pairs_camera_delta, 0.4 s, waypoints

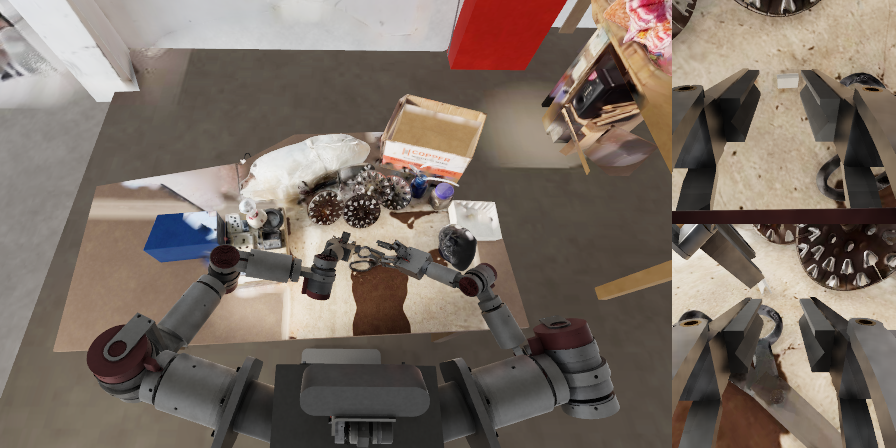R 145 84 1208, -66 -25 70, 62 -71 33, 27. L 45 66 1238, 21 -9 97, 93 34 -17, 30. Camera 1191, 1 -42 -91

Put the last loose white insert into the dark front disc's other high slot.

R: rotation rx=+0.0 ry=-0.1 rz=-0.1 grip=+1 | L: position x=+11 y=-2 z=+9 rotation rx=-5.3 ry=-4.0 rz=-2.2 grip=+1
